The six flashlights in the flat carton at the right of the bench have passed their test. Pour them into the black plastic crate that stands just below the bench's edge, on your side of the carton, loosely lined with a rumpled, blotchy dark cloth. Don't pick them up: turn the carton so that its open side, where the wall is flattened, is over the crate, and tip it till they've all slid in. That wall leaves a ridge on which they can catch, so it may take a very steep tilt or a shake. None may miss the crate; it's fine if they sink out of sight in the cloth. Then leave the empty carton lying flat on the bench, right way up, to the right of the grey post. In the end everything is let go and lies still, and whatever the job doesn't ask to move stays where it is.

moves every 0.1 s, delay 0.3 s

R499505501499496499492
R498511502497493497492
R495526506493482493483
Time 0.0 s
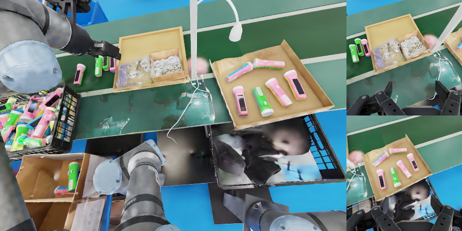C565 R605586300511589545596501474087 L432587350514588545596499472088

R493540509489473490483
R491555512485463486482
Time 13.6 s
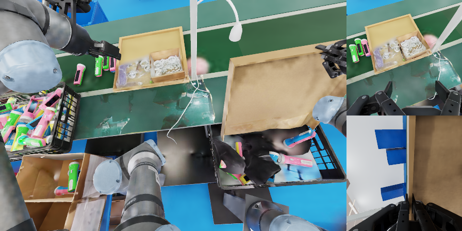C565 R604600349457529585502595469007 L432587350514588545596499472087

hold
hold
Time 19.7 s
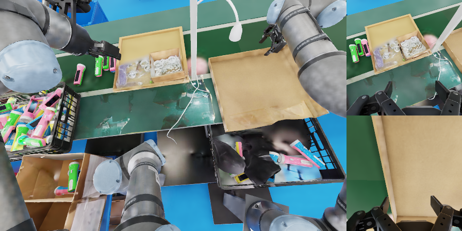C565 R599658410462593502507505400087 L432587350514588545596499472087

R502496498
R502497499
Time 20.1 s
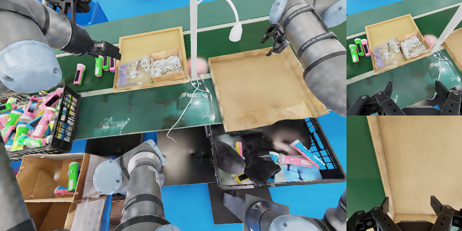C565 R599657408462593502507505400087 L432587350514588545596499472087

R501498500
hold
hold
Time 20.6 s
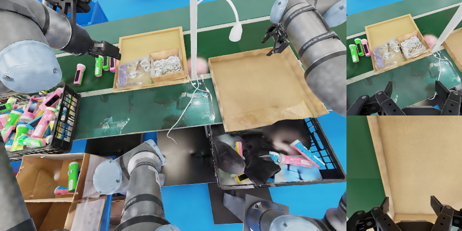C565 R600656408462593502507505400087 L432587350514588545596499472087

hold
hold
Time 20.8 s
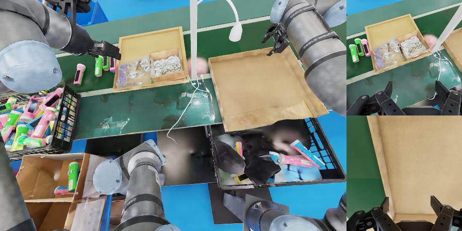C565 R600656408462593502507505400087 L432587350514588545596499472087

hold
hold
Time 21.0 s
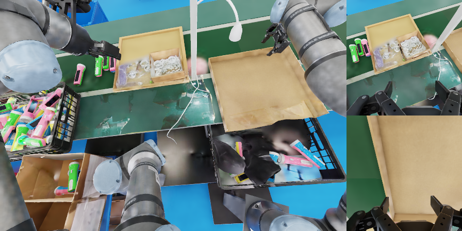C565 R600656408462593502507505400087 L432587350514588545596499472087

hold
hold
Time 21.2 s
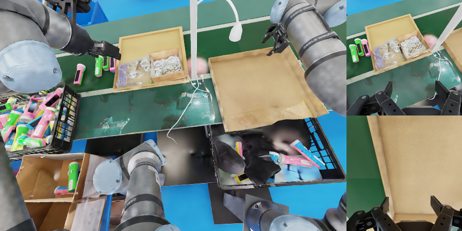C565 R600656408462593502507505400087 L432587350514588545596499472087

hold
hold
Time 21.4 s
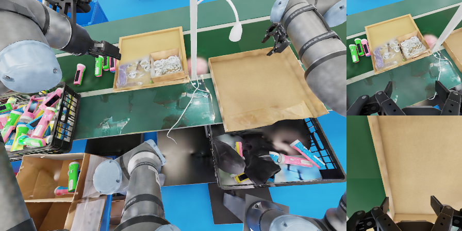C565 R600656408462593502507505400087 L432587350514588545596499472087

hold
hold
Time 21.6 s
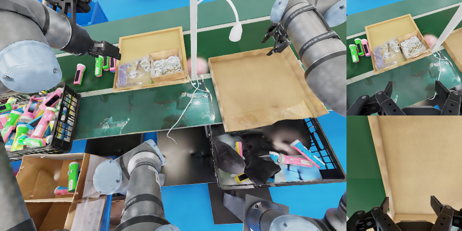C565 R600656408462593502507505400087 L432587350514588545596499472087

done
